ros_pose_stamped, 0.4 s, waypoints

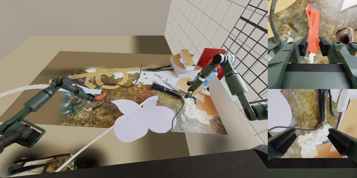R 623 -477 124, 6 15 -99, 76 -65 -5, 75. L 727 264 24, 23 -44 -87, -88 -47 0, 30. Base. Head -6 49. Camera 107 -7 821, 66 -7 -75, -10 -99 1
right_pose: {position: {x: 0.6229, y: -0.4772, z: 0.1243}, orientation: {x: -0.906, y: -0.415, z: -0.058, w: 0.057}}
right_gripper: {position: 0.0745}
left_pose: {position: {x: 0.7267, y: 0.2637, z: 0.0240}, orientation: {x: 0.830, y: -0.497, z: 0.218, w: 0.132}}
left_gripper: {position: 0.0296}
base: {forward: 0.0000, left: 0.0000, turn_left: 0.000}
head: {pan: -0.098, tilt: 0.850}

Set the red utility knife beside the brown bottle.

right_pose: {position: {x: 0.6388, y: -0.5801, z: 0.1079}, orientation: {x: -0.939, y: -0.343, z: -0.026, w: 0.024}}
right_gripper: {position: 0.0751}
left_pose: {position: {x: 0.7260, y: 0.2653, z: 0.0206}, orientation: {x: 0.828, y: -0.500, z: 0.218, w: 0.131}}
left_gripper: {position: 0.0000}
base: {forward: 0.0000, left: 0.0001, turn_left: -0.001}
head: {pan: -0.097, tilt: 0.846}
